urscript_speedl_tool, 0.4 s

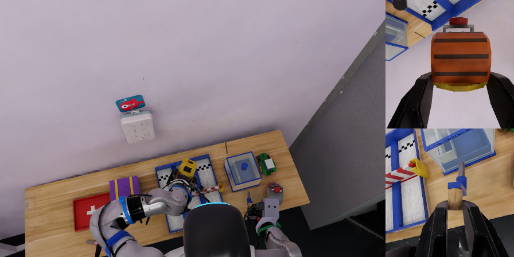R 179 1073 234, -27 66 70, 94 34 5, 15. L -37 969 322, 15 70 70, -92 -16 36, 50. Camera 1159, -1 90 44, 100 1 0

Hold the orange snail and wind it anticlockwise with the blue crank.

speedl(in_tool([-0.021, 0.021, 0.020, -0.08, 0.02, 0.11]), a=5) # right
rq_move(255) # right
speedl(in_tool([0.000, 0.000, 0.000, 0.00, 0.00, 0.00]), a=5) # left
rq_move(233) # left
